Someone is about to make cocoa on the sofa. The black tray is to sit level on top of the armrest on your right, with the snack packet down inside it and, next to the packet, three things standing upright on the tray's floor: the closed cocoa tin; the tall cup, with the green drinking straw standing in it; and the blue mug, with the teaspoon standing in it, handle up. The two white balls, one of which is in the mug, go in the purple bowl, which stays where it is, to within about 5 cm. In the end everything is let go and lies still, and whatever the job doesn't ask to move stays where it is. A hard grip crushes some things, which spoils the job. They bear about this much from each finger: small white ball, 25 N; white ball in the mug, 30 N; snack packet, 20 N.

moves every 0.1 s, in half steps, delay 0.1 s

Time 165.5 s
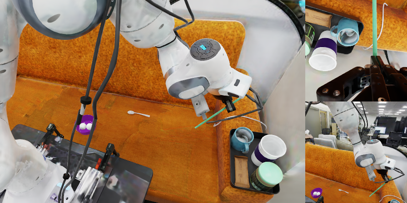C553 R573655364549585517482491598004e461531326

R650398449500488470496
R652398449500490470496
R654400447500490468496
R654406449500492468496
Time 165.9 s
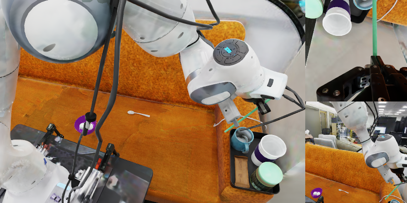C553 R593639354561577519477494597004e466532317

R654414451498492470496
R641432460498492472496
R629446467500492476496
R601480483499492480496
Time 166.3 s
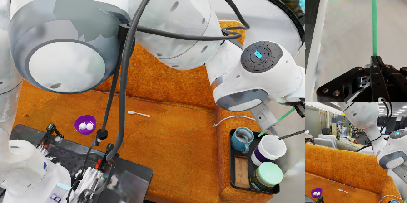C553 R609628345569570519475498597004e471534310

R581508492501494484496
R558536504501496488496
R541552513501496492496
R533552516498496494496
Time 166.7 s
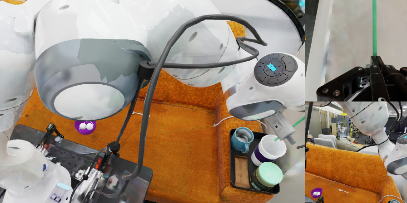C553 R617629341573566521474499597004e476540306

R529546516498496494496
R529540514498496494496
R527538514498496496496
R527546514500496496496
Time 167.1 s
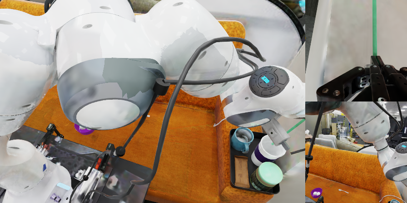C553 R618638342573565521474499596004e480545306

R527554514500496496496
R527566514500496494496
R527574512498496494496
R527578512498496494496
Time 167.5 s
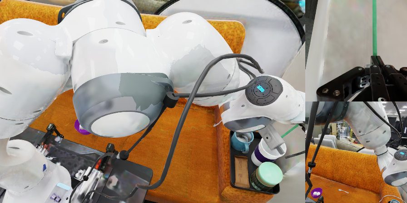C553 R618645342572566521474499596004e483550306

R529578514498496494496
R531576514500496494496
R531574516500496494496
R531574514500496494496
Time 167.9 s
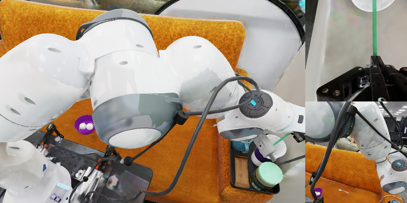C553 R618657342572566521473499596004e487558306

R531576514500498494496
R529566512500498494496
R529558514499496492496
R529544516499496492496
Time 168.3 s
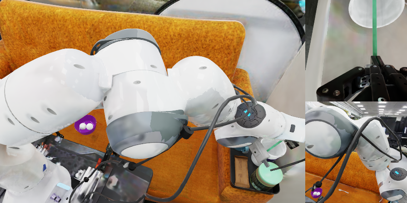C553 R619668342572566521474498597004e490566306

R527532518499496492496
R525518518498496494496
R523508518498496494496
R521502518498496494496
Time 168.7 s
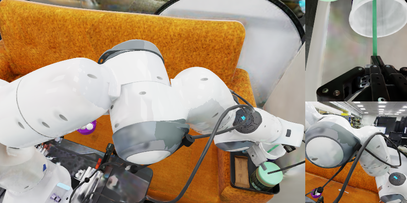C553 R620674342573566521474499597004e491572306

R519500517498496494496
R517500515498496494496
R517500515498496496496
R515502513
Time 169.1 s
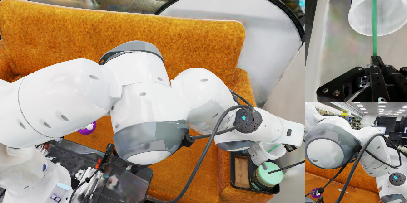C553 R620673342573565521473499596004e491573307

R511502509
R508502505
hold
hold
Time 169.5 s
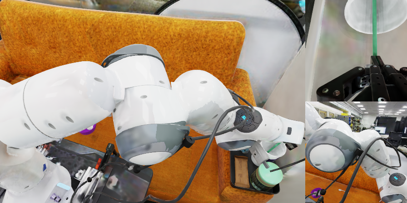C553 R622674344574564522472500596004e492575307

R498500496
R498500496
R496500498
hold
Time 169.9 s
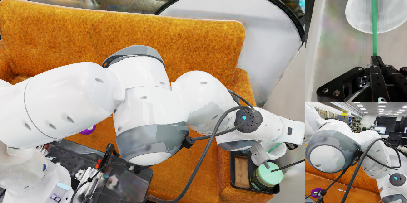C553 R623674344574564522472500596004e492575307

hold
hold
hold
hold
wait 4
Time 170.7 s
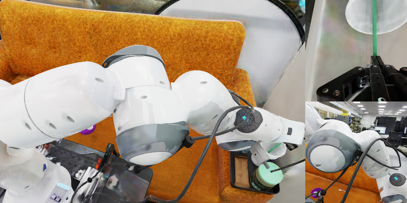C553 R622674344574564521472500596004e492575307

hold
hold
hold
R496502500
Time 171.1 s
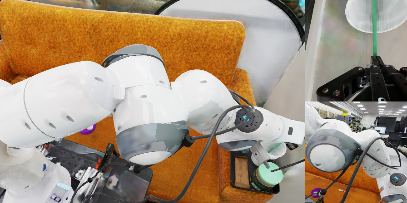C553 R623673344574564521472500596004e492575307

R496502500
hold
hold
hold
hold
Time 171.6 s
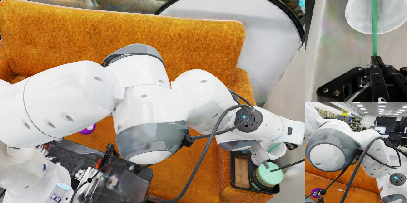C553 R622674344573564521472500596004e491575307

hold
hold
R500500498500500498528
R500500498500500498528
R500500498500500498526
